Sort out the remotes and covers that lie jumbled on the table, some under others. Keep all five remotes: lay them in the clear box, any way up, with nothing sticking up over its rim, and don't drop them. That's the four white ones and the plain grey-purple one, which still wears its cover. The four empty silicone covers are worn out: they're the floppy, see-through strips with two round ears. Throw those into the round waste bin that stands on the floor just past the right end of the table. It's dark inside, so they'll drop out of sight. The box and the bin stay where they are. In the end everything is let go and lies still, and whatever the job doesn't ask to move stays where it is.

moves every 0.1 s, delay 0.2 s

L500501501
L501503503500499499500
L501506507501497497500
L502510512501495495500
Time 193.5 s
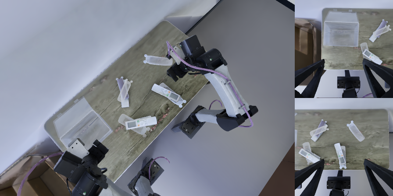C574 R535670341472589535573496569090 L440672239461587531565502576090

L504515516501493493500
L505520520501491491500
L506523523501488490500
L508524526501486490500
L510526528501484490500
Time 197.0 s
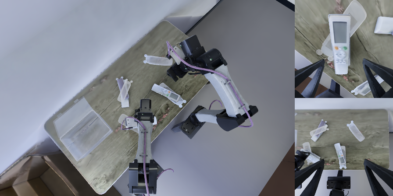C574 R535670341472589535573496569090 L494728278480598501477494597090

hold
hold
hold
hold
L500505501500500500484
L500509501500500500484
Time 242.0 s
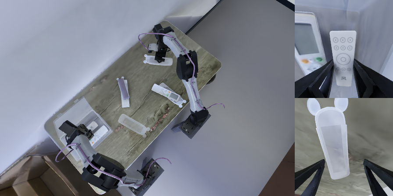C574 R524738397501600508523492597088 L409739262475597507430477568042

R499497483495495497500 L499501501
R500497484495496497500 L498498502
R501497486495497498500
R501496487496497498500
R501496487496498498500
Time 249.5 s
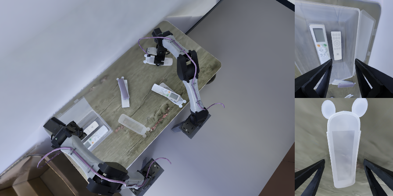C574 R521742393495600506518495598088 L408712263475597507430477567053

R502512497
R503511496
R503511496
R503511495497500499500
R503511495497500499500
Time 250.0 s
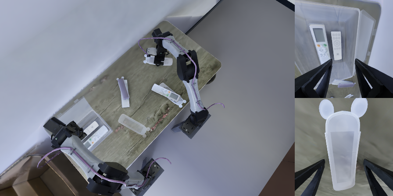C574 R521743393494600507518494598088 L408712263475597507430477567053

R503511495497500499500
R503509496
R502508498
R502506499
R501506499
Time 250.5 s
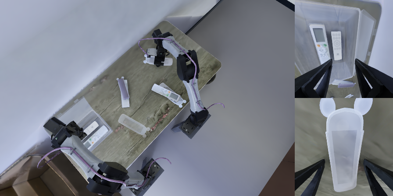C574 R522744392494600506518495598088 L408712263476597507430477567053

R501506498
R500505498
R500503499
R500502499
R500502499
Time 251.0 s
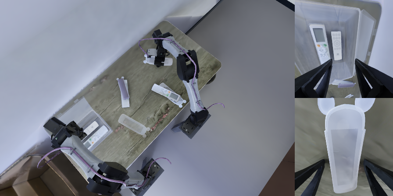C574 R522745392495600505518496598088 L408712263476597507430477567053

R500502499500500500495
R500502499500500500495
R500502499499500500494
R500502498499500500494
R500502498499500500494
R500502497499500500494
R501502497499500500494
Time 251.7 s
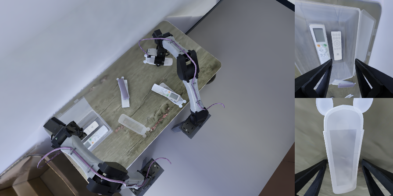C574 R522745393494600506518495598078 L408712263476597507430477567053

R501501497499500499494
R501502496498500499494
R501501495498500499494
R501501495498500499494
R501502495498500499494
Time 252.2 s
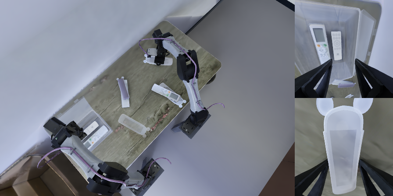C574 R522745393494600506518495598067 L408712263476597507430477567053

R502502496498500499495
R502501496
R501501496
R501501496
R502502496
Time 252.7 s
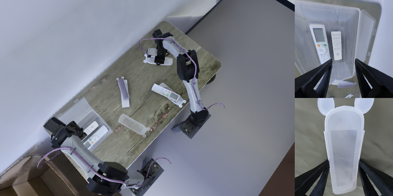C574 R522745393494600506518495598063 L408712263476597507430477567053

R502501496
R501501496
R501495496
R502489496
R502475497499500499495
R500461501500500500507
R497449508503500501500
R496442511505501502500
R497458508505500502500
